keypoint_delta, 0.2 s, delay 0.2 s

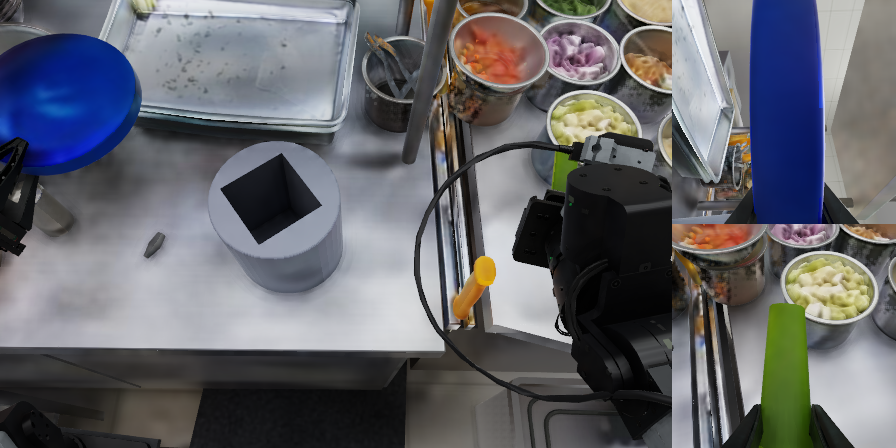R 240 480 243, 24 58 78, 96 -4 -26, 24. L -327 456 283, 42 -2 91, 0 -100 -3, 24. Camera 667, 0 91 41, 100 0 0

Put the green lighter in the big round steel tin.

R461471501481532470463530488 L500500500500511500500489500
